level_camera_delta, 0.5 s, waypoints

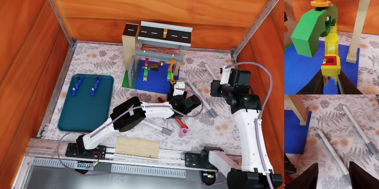R 360 687 416, 5 72 69, 100 1 -8, 41. L 185 827 502, -13 18 97, 99 -2 14, 18. Camera 940, 1 88 47, 100 -2 0

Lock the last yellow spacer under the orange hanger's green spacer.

R500500500500500500501 L500502503500500500482
